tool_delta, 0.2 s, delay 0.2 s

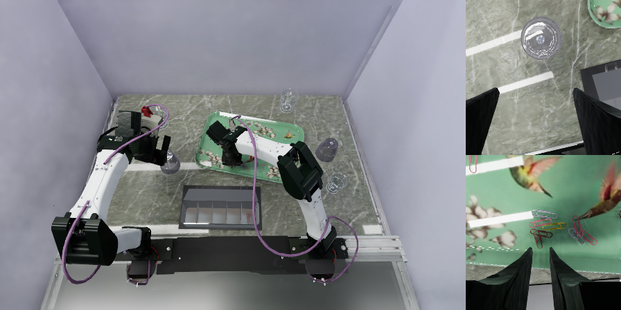R 8 910 509, 5 92 39, 99 -1 -11, 19. L -274 780 466, 15 83 54, 96 1 -29, 86. Camera 948, 1 86 52, 100 -1 0

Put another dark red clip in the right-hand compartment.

R498500504500500499501 L500500500500500500500
